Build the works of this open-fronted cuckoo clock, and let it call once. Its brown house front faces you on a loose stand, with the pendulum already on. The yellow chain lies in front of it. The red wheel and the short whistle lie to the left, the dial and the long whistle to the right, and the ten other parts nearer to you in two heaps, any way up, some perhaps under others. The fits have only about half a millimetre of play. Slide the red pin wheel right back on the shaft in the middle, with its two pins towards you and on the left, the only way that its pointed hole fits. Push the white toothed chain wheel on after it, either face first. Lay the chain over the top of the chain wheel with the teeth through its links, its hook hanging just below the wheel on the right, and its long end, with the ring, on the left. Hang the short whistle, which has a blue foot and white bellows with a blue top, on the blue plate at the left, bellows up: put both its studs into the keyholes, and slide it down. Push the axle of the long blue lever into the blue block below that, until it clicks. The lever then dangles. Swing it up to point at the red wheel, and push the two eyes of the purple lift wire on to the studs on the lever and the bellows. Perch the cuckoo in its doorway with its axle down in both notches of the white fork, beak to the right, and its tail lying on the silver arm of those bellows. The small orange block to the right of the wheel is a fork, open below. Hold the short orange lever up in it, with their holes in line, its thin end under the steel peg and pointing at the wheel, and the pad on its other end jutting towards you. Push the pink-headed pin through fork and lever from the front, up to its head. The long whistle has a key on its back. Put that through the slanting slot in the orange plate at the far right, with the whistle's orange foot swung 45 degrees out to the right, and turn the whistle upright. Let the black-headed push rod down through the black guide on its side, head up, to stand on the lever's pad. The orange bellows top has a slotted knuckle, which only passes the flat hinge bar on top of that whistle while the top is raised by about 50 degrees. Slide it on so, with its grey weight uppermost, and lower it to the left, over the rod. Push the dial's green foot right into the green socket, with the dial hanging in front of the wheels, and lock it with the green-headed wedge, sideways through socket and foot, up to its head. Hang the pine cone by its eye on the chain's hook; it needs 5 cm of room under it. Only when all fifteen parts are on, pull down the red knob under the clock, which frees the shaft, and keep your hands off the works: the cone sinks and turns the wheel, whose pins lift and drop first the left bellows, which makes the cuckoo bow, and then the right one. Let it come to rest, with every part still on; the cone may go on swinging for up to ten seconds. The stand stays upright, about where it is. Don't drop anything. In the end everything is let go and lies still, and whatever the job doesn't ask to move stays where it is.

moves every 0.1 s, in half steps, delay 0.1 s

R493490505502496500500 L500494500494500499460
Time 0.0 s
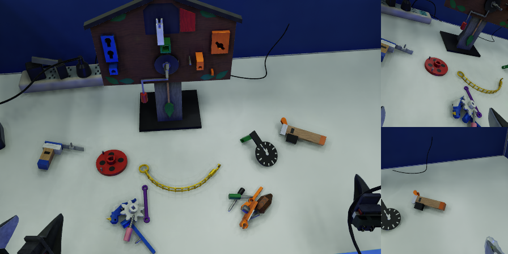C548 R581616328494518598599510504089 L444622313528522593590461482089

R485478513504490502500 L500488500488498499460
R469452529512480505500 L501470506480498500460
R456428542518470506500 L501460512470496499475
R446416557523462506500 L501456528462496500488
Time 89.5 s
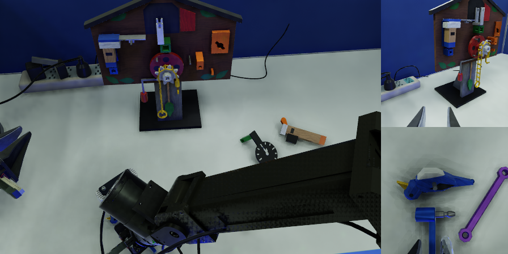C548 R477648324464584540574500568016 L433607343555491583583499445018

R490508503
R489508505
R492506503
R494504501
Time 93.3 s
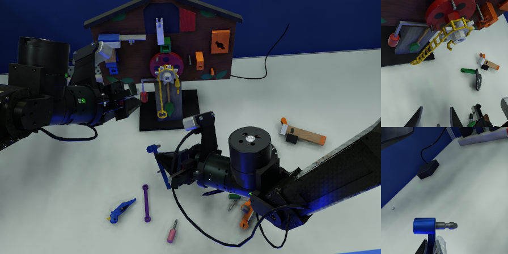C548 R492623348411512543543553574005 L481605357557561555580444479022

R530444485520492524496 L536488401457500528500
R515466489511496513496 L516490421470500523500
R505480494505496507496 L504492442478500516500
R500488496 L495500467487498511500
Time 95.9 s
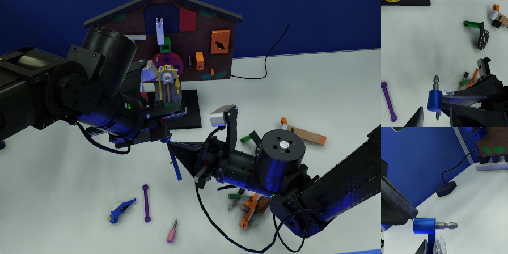C548 R495616346408499540534550579005 L491609345547579539588454488022

L506514505
L504512504
L504510502
L502508502
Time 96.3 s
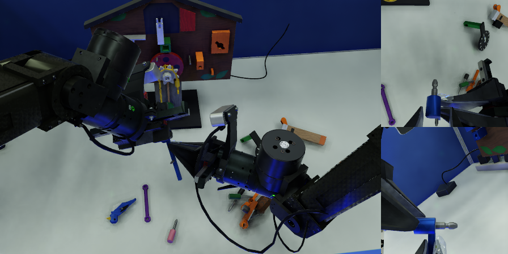C548 R495616346408499540534550579006 L492610346547579539588454488022

L502508502
L500508502
L500508502
L500506502
hold
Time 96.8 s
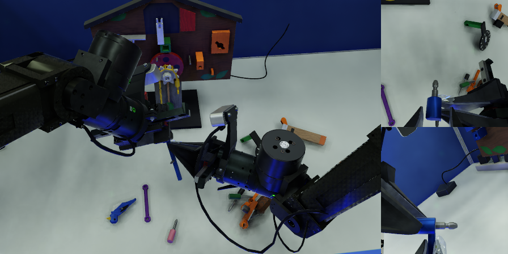C548 R495616346408499540534550579006 L492611346547579539588454488022

hold
hold
hold
L500500500500500498478
L500500500500500498478
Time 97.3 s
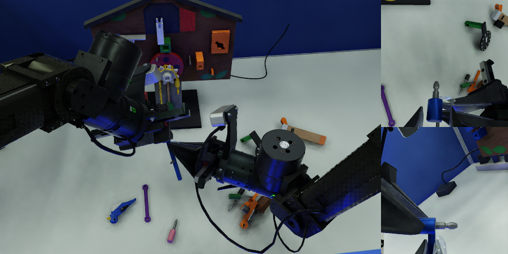C548 R495616346408499540534550579006 L492611346547579539588454488013

L502498498500500498489
L502498498500500498489
L502498498500500498489
hold
hold
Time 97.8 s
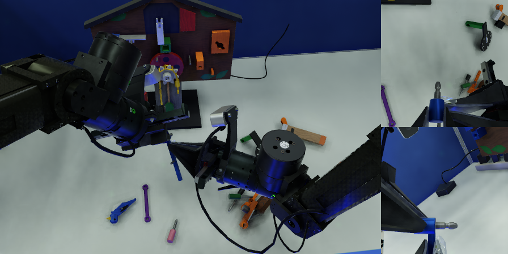C548 R495617346408500540534550579006 L492612346547579539588453488012

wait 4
R500498502500500500514
R500498502500500500509
R500500500500500500505
hold
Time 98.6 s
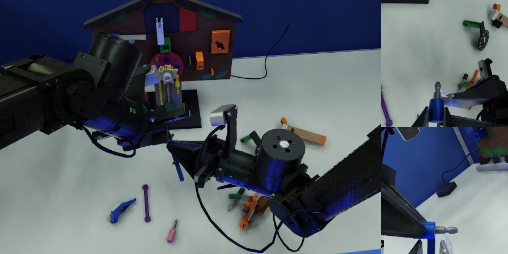C548 R495616346408499540534550580014 L493611346548578539587452488012

L496500502
L496500502
L496500502
hold
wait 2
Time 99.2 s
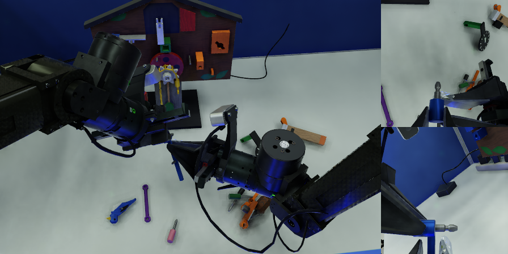C548 R495616346408499540534550579014 L492611346548579539587453489012

R506502497
R511502495
R523498490
R529496489
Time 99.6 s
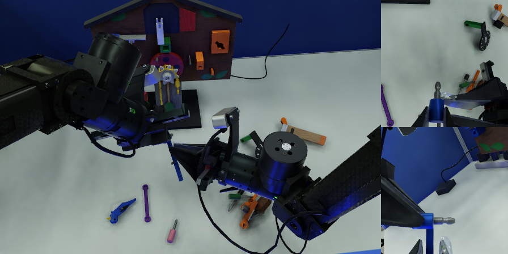C548 R498617344408500540535551579014 L492611346548579539587453489012

R527496489
R523496490
R513496493
R511496495
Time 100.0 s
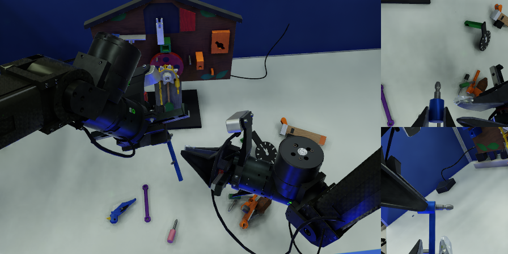C548 R502617343408500540534550579014 L492611346548579539587453489012

R513498495
R515498495
R515496493
R513496493
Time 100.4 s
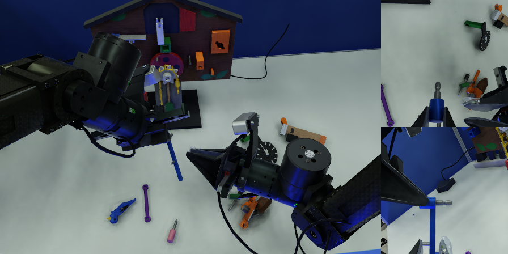C548 R504617342408500540534551579014 L492611346548579539587453489012

R509496495
R504498498
hold
hold
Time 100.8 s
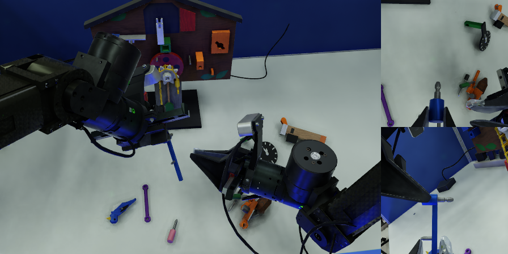C548 R506617341408499540534550579014 L492611346548579539587453489012

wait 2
R511496507502502498500 L495502512508498505490
R521494514506504499500 L488502523513496507490
R543494529510510497500 L471502545526490517490
R560492538517514494500 L456504560538486524490
R582482548525518492500 L438496572547478531490
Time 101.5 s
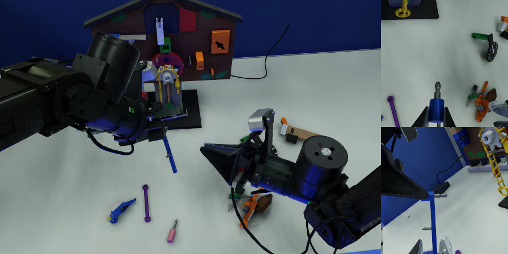C548 R513615346411498546540546579014 L488612352538576552592463488012

R593480550531520491500 L428486577553474533490
R604480545531522487500 L420476572553470535490
R607478537532524485500 L417470564549468535490
R610478529532524483500 L430470555539472528490
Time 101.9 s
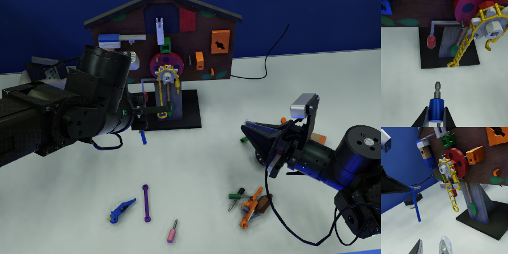C548 R534611355419494558555528579014 L474610365511562578599487497012

R610482525532524481500 L443472548530476521490
R597484516528522483500 L468484543519486512490
R584486508524518482500 L482496538507494507490
R558490504518512486500 L493500529
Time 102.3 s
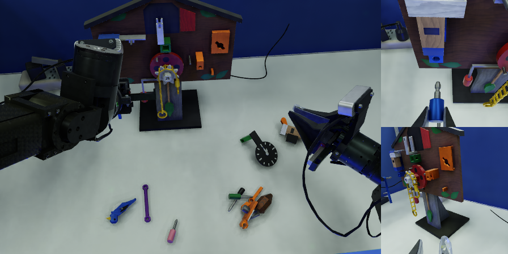C548 R553607358428491568568508573014 L466607373497551586600496506012

R540494502511508489500 L498498524
R516500500505504494500 L503502514
R506502501 L503504510
L503504506
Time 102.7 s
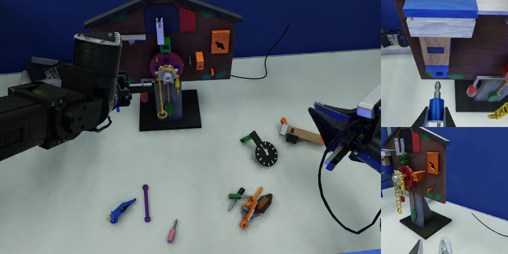C548 R558606358430490570571501571014 L466607376496551586600497506012

L504504504
L504502504
L504502502
hold
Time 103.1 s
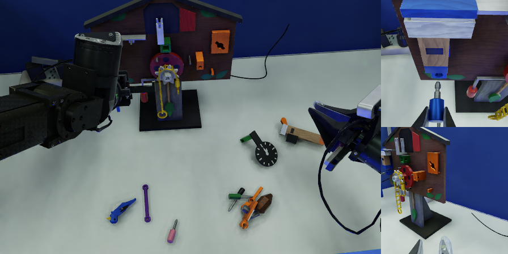C548 R558606358430490570571501571014 L466607376496551586600497506013

hold
hold
hold
hold
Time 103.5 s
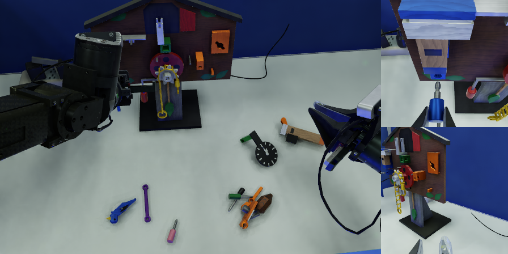C548 R558606358430490570571501571014 L466607376497551586600497506013

L500502500
L500500502
hold
L498500504
L497498506502500502490
L495498506
L495496506
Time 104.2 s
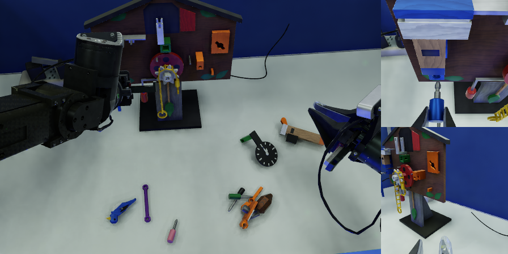C548 R558606358430490570571501571014 L466607377497550586600497505013

L495498506
L498498504
L498498504
L498496504
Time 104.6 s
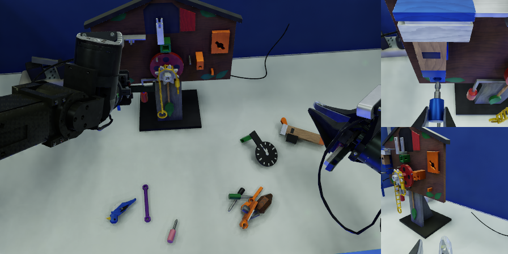C548 R558606358430490570571501571014 L466607377497550586600498505013

L498498504
hold
L500498502
hold
hold
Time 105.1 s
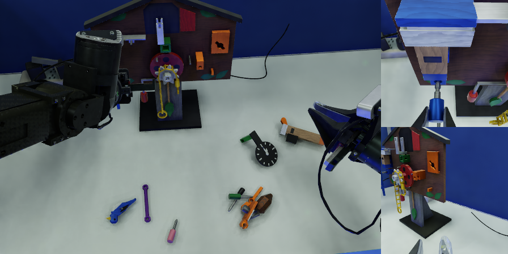C548 R558606358430490570571501571014 L466606378496550587600497506013

L500502500
L502502502
L502502502
L500502502
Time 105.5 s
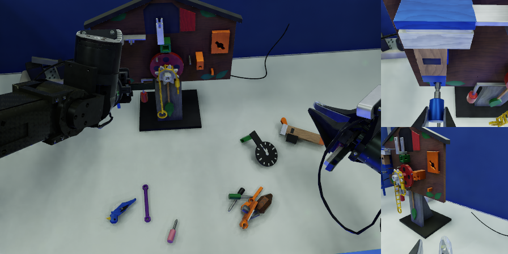C548 R558606358430490570571501571014 L466607378496550587600497506013

hold
L498502500
L498500502
L498498502
hold
L502498502
hold
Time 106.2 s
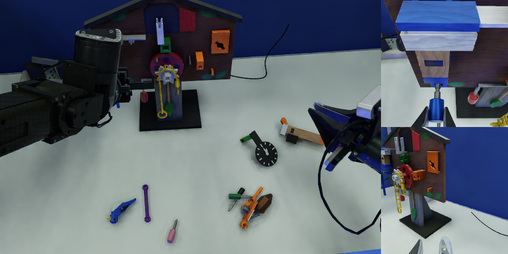C548 R558606358430490570571501571014 L465607378496550587600497506013

L502500500
L502502500
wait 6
L500500502
L500500504
L500500504
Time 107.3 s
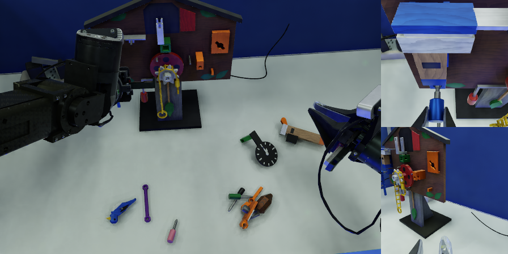C548 R558606358430490570571501571014 L466607379496550587600498506013

L499500506
L499500506
L499500506
L499500508
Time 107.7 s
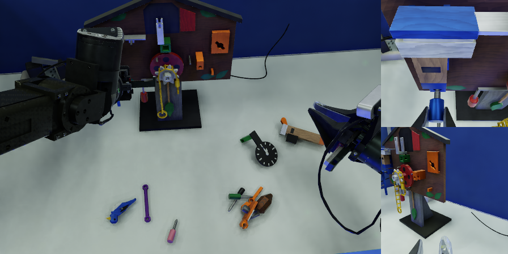C548 R558606358430490570571501571014 L465607380496550587600498506013

L501500508
L499500506
L499500506
L501500508
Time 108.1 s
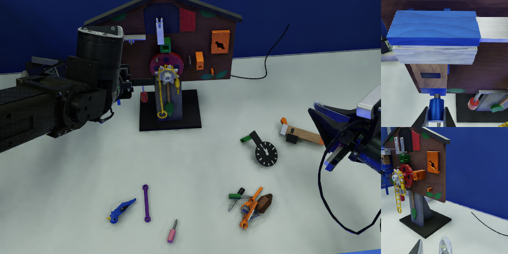C548 R558606358430490570571501571014 L465607381496550586600498506013

L501500508
L501500508
L501500508
L499500506
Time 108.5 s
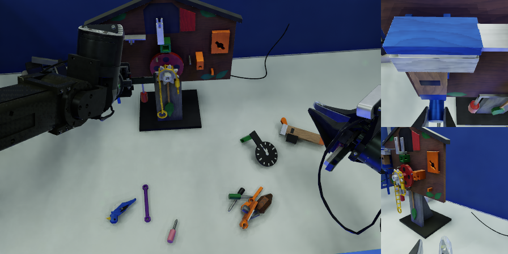C548 R558606358430490570571501571014 L465607382495550587600498507013

L500500504
L502500504
L502500504
hold
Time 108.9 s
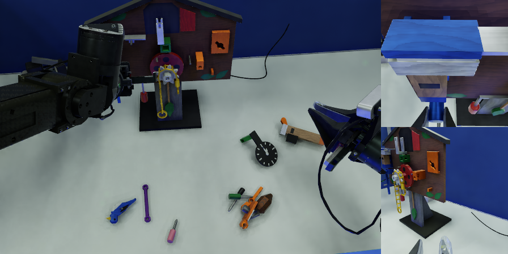C548 R558606358430490570571501571014 L465607382495550586600498506013

hold
hold
hold
hold
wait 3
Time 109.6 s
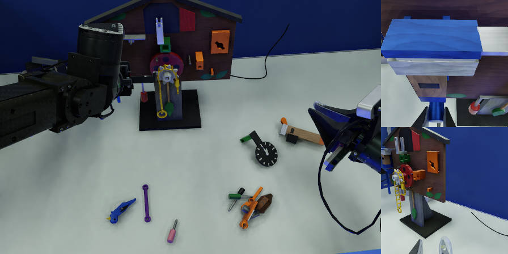C548 R558606358430490570571501571014 L465607383496550586600498506013

hold
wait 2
L498500500500498500514
L498500498500498500508
hold
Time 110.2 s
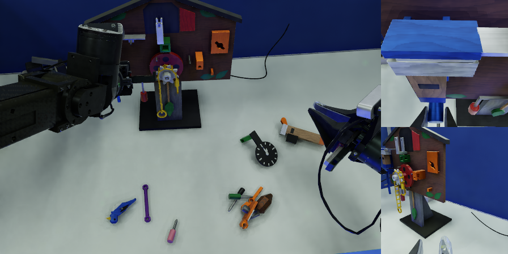C548 R558606358430490570571501571014 L466607383497550587600497505021

L492500495
L492500495
L494502495
L496502496
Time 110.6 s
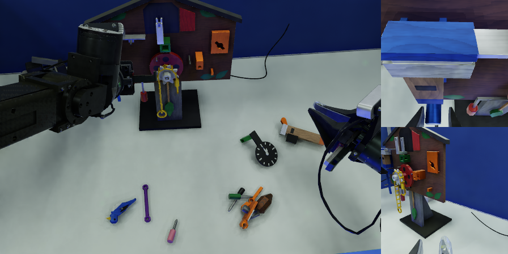C548 R558606358430490570571501571014 L465607383496550587600498506020

hold
hold
hold
hold
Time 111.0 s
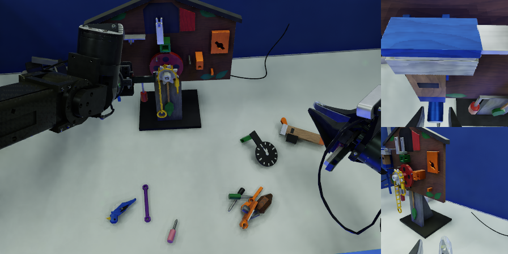C548 R558606358430490570571501571014 L465607383496550586600498506020

hold
L500498496
L501496494
L504494482498500500500
L507494473494502499500
L518514464482506498500
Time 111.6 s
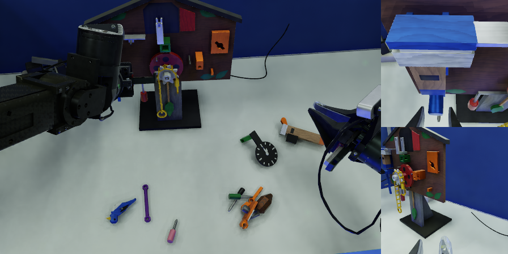C548 R558606358430490570571501571014 L466606380496551586600498506020

L526536458470508497500
L539570448450512495500
L546586442438512494500
L541598428428508493500
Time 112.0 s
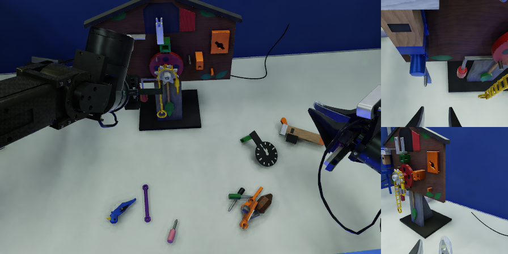C548 R558606358430490570571501571014 L472614371502571570600497501020

L537598415424506492500
L529584412424500494500
L525576414424496494500
L519568413424492496500
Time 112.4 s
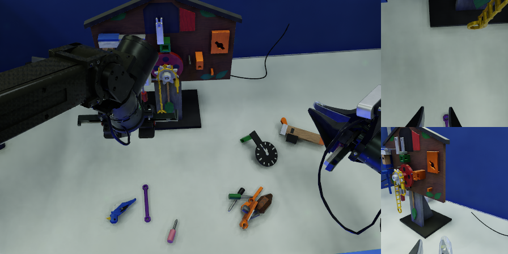C548 R558606358430490570571501571014 L478629358506595531600493503020

L515560413424490496500
L510544419430488497500
L508532424436486500500
L504518440452488501500
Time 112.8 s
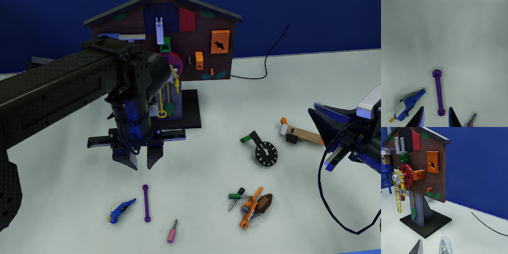C548 R558606358430490570571501571014 L481637346506599490599495512020

L503510454464490500500
L501504474480494500500
L500504484488496499500
L499502490492498499500
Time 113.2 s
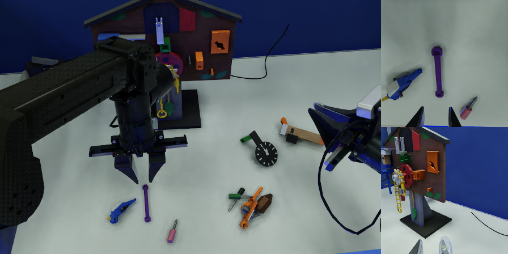C548 R558606358430490570571501571014 L481638342507597478599497517020

L499504492494498499500
L499504492
L499504492
L499502494
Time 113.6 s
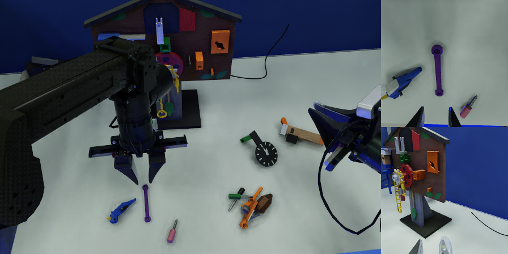C548 R558606358430490570571501571014 L481638341507597477598496517020

L499502494
hold
hold
hold
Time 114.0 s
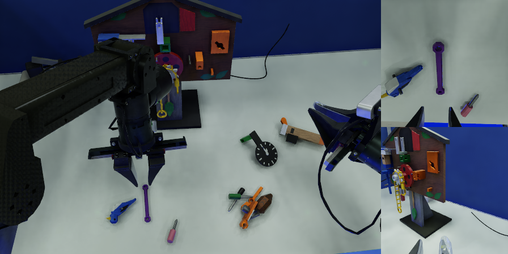C548 R558606358430490570571501571014 L481639341507597476598497518020

hold
L502508500
L502518500
L502534500
L502540500
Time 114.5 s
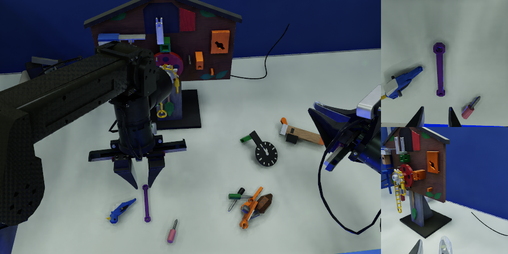C548 R558606358430490570571501571014 L481642340507597475598497518020

L504536502
L504530502
L504526502
L504522500
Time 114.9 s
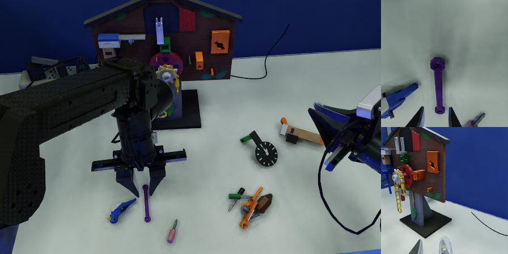C548 R558606358430490570571501571014 L481648340507597475598497518020

L504518500
L504514500
L504514500
L502516498
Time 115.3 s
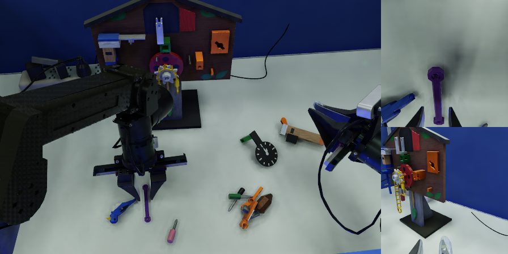C548 R558606358430490570571501571014 L481651340507597476598497518020

L502512498
L502508500
L504506500
L504504498
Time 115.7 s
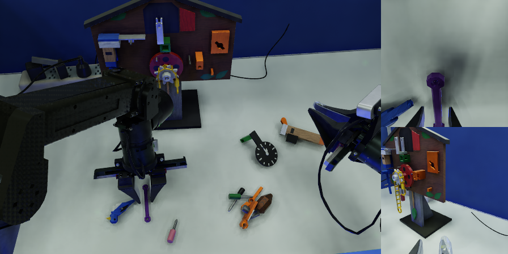C548 R558606358430490570571501571014 L481652339507597476598497518020

L502504500
hold
hold
hold
L502502500500500500480
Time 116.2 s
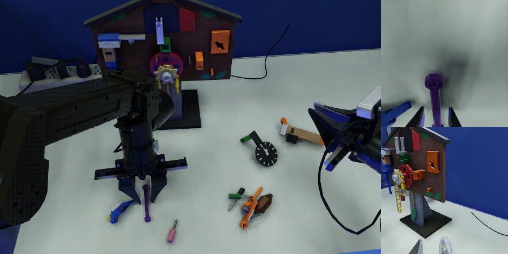C548 R558606358430490570571501571014 L481652339507597476598497518020

L502502500500500500480
L502502500500500500493
L502502500500500500495
L500502500500500500495
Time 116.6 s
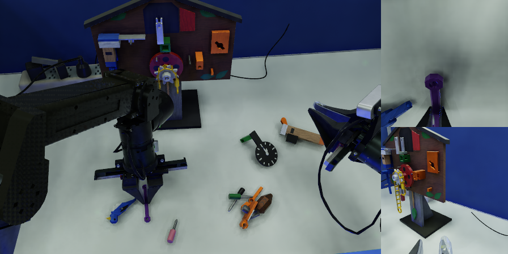C548 R558606358430490570571501571014 L481652339507597476598497518006

L500502500500500500495
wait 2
L500498500
L500494500
L500482500
L502470500
L500452502
L498438502502502500495
L497440512514508499495
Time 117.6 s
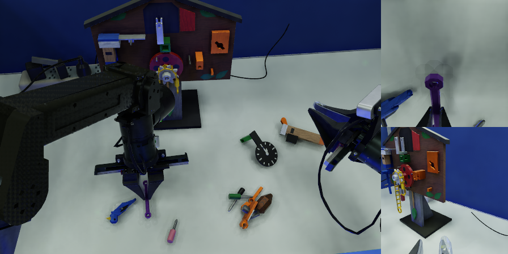C548 R558606358430490570571501571014 L482647340507597476598497518006

L498450522524514500495
L499472546540524500495
L500490562552530501495
L502492575562532504495
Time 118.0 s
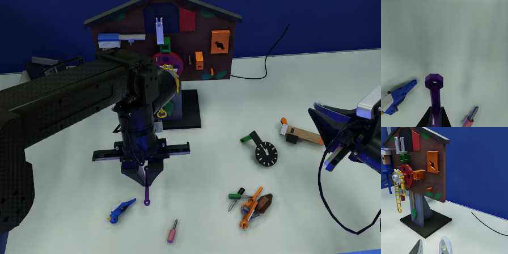C548 R558606358430490570571501571014 L482642345506600494600494504006

L506486581566532505495
L504474581570530507495
L502464579571528509495
L500448578573522511495
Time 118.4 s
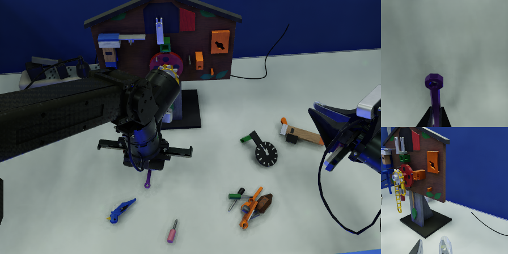C548 R558606358430490570571501571014 L483642355504595531599501483006

L498438578575518512495
L490428575575512514495
L485418573577508516495
L476406562577502518495
